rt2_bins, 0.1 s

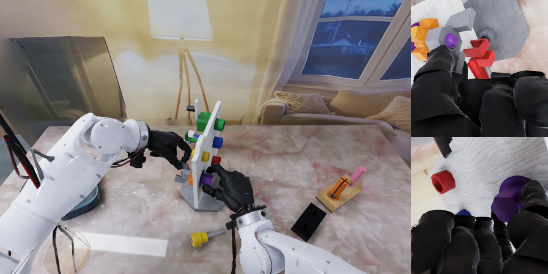R 457 -18 182, 31 94 -16, -94 27 -19, 25, tips -13 -131 179, -13 -171 182, -18 -134 104, -4 -136 98, 14 -135 95. L 495 49 207, -47 -76 -44, 85 -26 -46, 5, tips 21 145 188, 16 162 176, 1 131 108, 14 131 99, 30 132 94. Camera 91 -13 720, 71 0 -71, 1 -100 0

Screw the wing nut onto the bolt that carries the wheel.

0 128 128 128 131 140 128 255 128 128 128 128 128 128 128 128 128 128 128 128 128 128 128 127 128 128 124 115 129 255 128 128 128 128 128 128 128 128 128 128 128 128 128 128 128
